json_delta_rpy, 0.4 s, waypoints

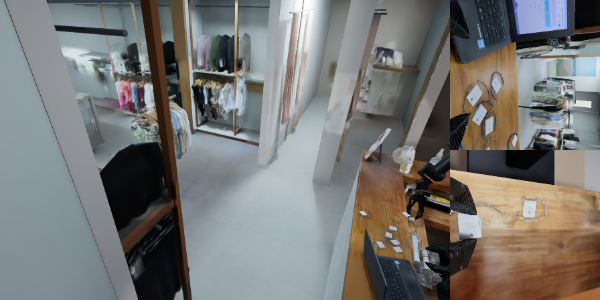R 199 -305 67, 2 50 -87, 100 -1 2, 34. L 266 234 265, 96 -11 -27, -11 -99 1, 95. Camera 736 1423 1361, 40 -76 -51, -88 -47 0

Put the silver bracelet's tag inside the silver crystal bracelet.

{"right": {"position": {"x": -9.2, "y": 1.5, "z": -47.9}, "rotation": {"roll": -0.1, "pitch": 1.0, "yaw": 0.4}, "grip": 0.28}}
